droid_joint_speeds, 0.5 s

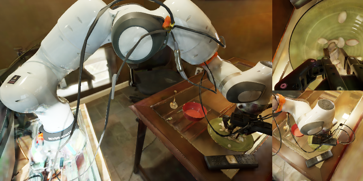R joints -26 50 2 -81 -2 132 -58, 659 -307 15, 0 0 -100, -58 82 0, 20. Camera 100 -485 577, 34 73 -59, 89 -45 -3

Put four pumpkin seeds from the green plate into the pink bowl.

[0.00, 0.00, 0.00, 0.02, 0.00, -0.02, 0.00, 1.00]
